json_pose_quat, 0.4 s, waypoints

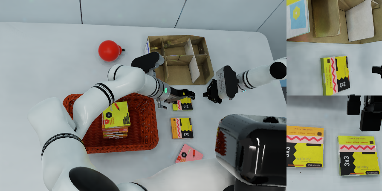R 369 -201 60, 16 31 -94, 99 -3 16, 0. L 334 -90 111, 9 -70 -71, -5 -72 70, 61. Camera 3 205 928, 39 -17 -91, -9 -98 15
{"right": {"position": [0.369, -0.201, 0.060], "rotation": [0.055, -0.696, -0.696, -0.166], "gripper": 0.000}, "left": {"position": [0.334, -0.090, 0.111], "rotation": [0.376, 0.925, -0.004, 0.053], "gripper": 0.061}}

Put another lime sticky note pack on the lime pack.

{"right": {"position": [0.363, -0.182, 0.101], "rotation": [0.055, -0.695, -0.697, -0.167]}, "left": {"position": [0.329, -0.070, 0.148], "rotation": [0.360, 0.929, -0.051, 0.071], "gripper": 0.054}}
